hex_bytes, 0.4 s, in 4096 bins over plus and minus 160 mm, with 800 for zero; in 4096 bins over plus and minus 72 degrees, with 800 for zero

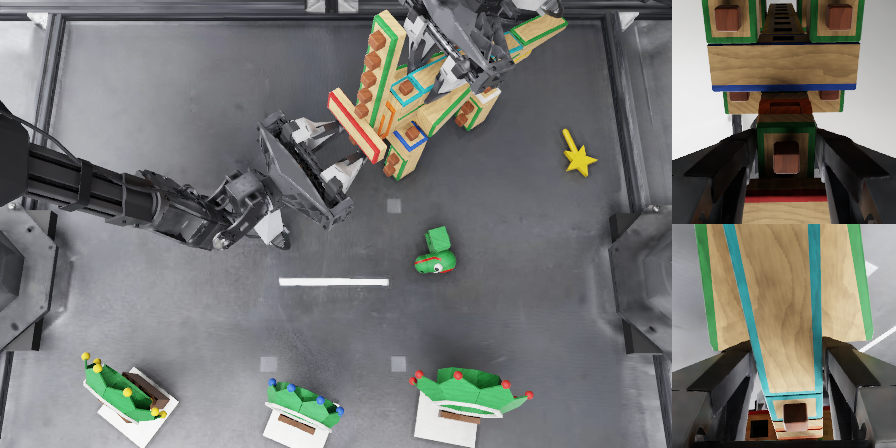R 111 664 380, -33 91 -24, 54 -3 -84, 32. L 30 692 320, 79 15 59, -60 0 80, 31. Camera 806, 0 96 29, 100 0 0

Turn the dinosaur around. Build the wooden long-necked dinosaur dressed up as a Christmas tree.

8147FB7F9803803805FFF7FB80280B8227F67FDFFF
